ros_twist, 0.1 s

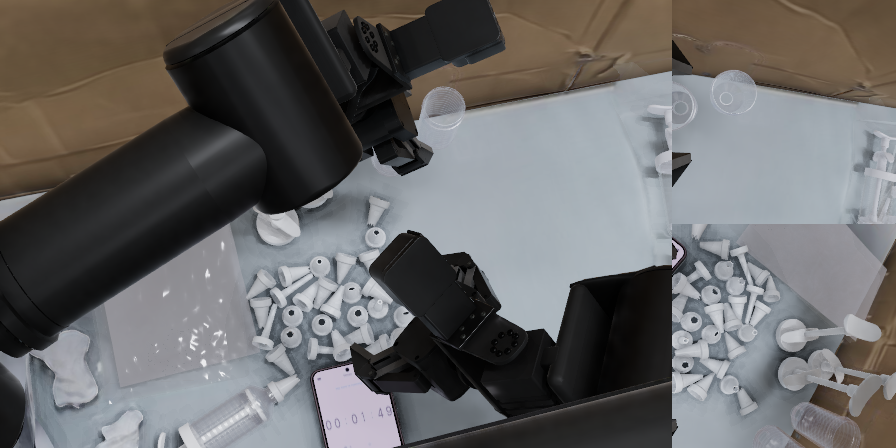R 259 -33 97, 47 33 -82, 57 -82 -1, 99. L 415 -78 140, 4 -42 -91, -100 -9 0, 53. Camera 160 45 921, 22 -5 -97, -22 -98 0

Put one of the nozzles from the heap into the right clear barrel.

right_twist: {linear: {x: 0.000, y: 0.000, z: 0.000}, angular: {x: 0.00, y: 0.00, z: 0.00}}
right_gripper: {position: 0.100}
left_twist: {linear: {x: -0.027, y: 0.088, z: 0.081}, angular: {x: 0.00, y: 0.00, z: 0.00}}
left_gripper: {position: 0.054}
